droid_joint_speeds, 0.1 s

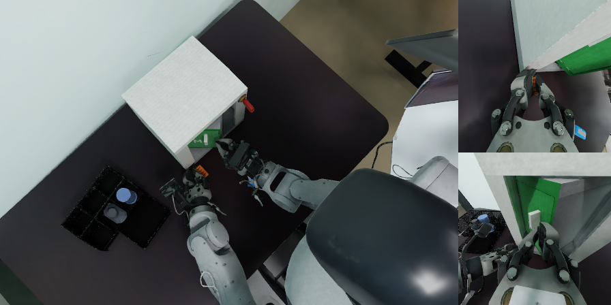R joints -91 -82 53 -109 -92 26 9, 451 -23 214, 98 20 -5, 20 -98 -1, 0. L joints 87 -85 -73 -92 55 1 -26, 463 75 54, 75 -44 -49, -18 -85 50, 0. Camera 253 126 1334, 14 -13 -98, -70 -71 0

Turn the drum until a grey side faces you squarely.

[-0.10, 0.23, 0.24, -0.06, 0.30, -0.19, -0.16, 1.00, 0.18, 0.27, 0.05, -0.48, 0.36, 0.13, -0.12, 1.00]
